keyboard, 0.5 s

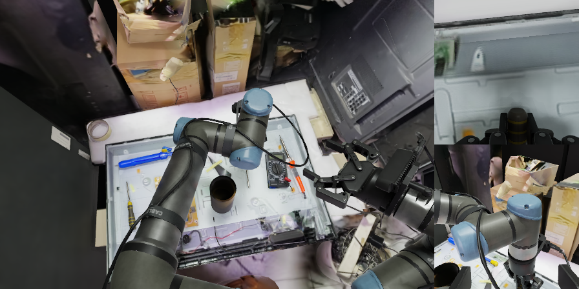R 214 548 222, -70 35 63, 67 0 74, 87. L 94 866 386, -1 100 7, 100 0 9, 20. Camera 921, 0 91 42, 100 0 0

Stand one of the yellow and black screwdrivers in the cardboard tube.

L> r25 x20
